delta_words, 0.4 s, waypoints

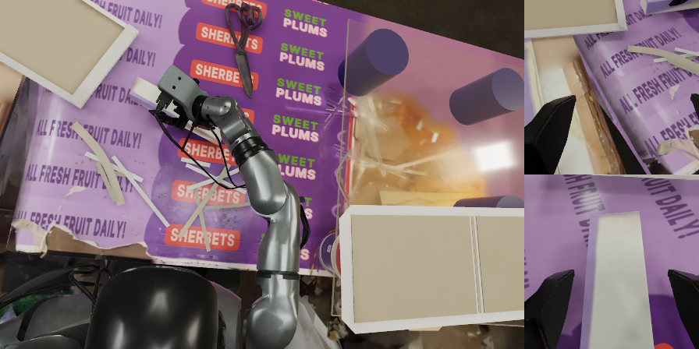R -42 682 253, -73 58 35, 44 2 90, 66. L -333 546 45, 47 59 66, 82 -2 -57, 82. Camera 717, 24 96 14, 97 -25 0

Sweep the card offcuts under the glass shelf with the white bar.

R left 1 down 4 near 2 ccw 1 close 66 L right 0
